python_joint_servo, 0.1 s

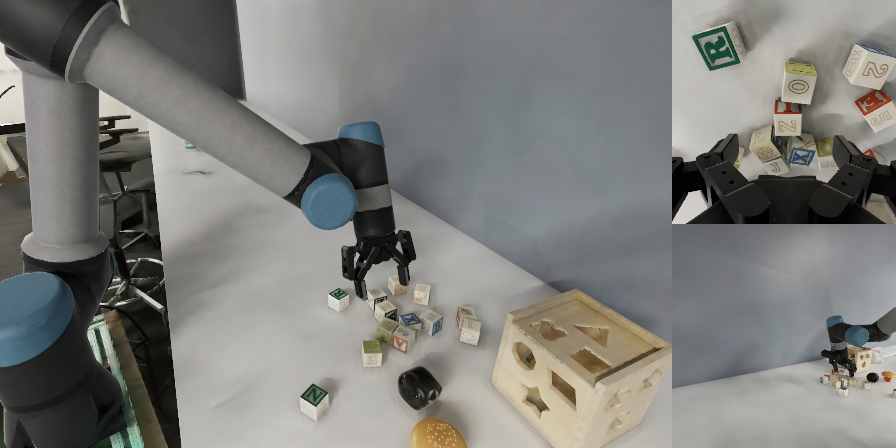R joints -203 -75 114 -133 -109 -105, 514 -160 68, -5 -33 -94, 99 -16 0, 85. Camera 94 -568 495, 54 71 -45, 80 -61 0
arm.servo_j([-3.543, -1.317, 1.983, -2.328, -1.901, -1.830])
arm.gripper.move(0.085)

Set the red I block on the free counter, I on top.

arm.servo_j([-3.539, -1.309, 1.980, -2.340, -1.907, -1.865])
